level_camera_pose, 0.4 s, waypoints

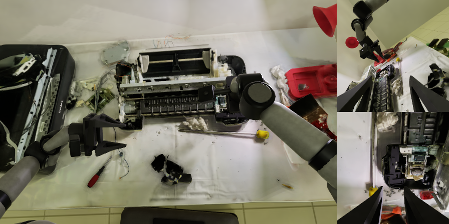R 146 767 314, 0 100 1, -4 -1 100, 29. L -167 700 210, 100 -1 -7, -5 58 -82, 53. Camera 888, -6 93 36, 100 6 0
R537692329500600501496499600029 L458675302600499493495558418053

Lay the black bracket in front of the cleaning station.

R537690328500600500498500600030 L458675302600499493495558418054
